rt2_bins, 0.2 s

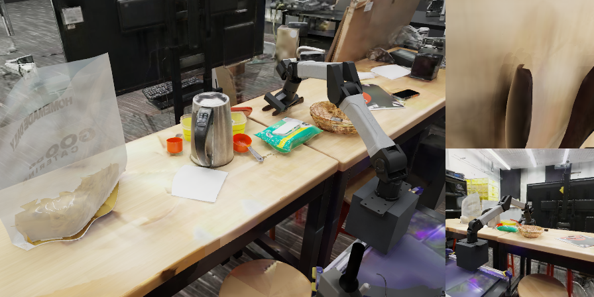R 573 -245 25, 40 -18 -90, 92 6 39, 28. Camera -287 938 679, 63 -58 -52, -68 -73 0

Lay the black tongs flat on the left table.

0 128 128 128 128 128 128 164
